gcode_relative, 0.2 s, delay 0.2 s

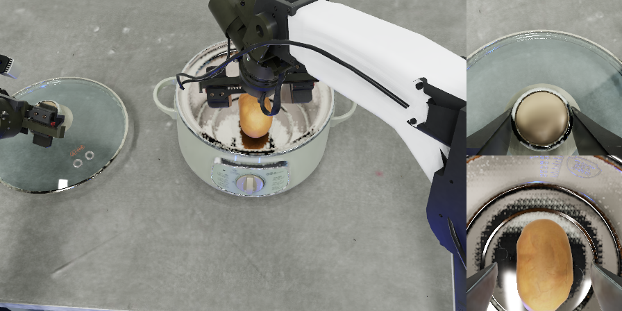R 411 -25 111, 38 7 -92, 17 -99 0, 74. L 368 301 88, 67 -17 -72, -27 -96 -1, 45. Camera -37 -32 625, 55 5 -83, 9 -100 0

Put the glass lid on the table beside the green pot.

T1 G91 G1 X0.6 Y0.7 Z-3.3 A0.0 B0.0 C0.0 S74.6
T2 G91 G1 X0.1 Y-0.1 Z-4.2 A0.0 B0.2 C-0.1 S0.0
